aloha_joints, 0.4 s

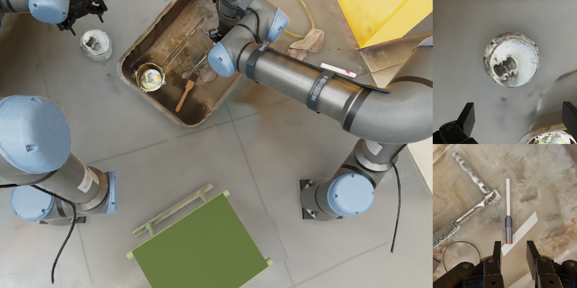R joints -42 -108 -97 -64 83 36, 514 -104 143, 10 -8 -99, 19 -98 10, 29. L joints -85 -97 -104 -69 91 -27, 528 345 184, 0 0 -100, 52 -85 -1, 87. Camera -57 27 1063, 23 -9 -97, -2 -100 9
[-1.484, -1.697, -1.811, -1.206, 1.580, -0.475, 1.00, -0.727, -1.888, -1.701, -1.118, 1.442, 0.636, 0.33]

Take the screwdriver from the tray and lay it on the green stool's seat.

[-1.485, -1.697, -1.810, -1.206, 1.580, -0.475, 1.00, -0.748, -1.977, -1.711, -1.014, 1.442, 0.615, 0.33]
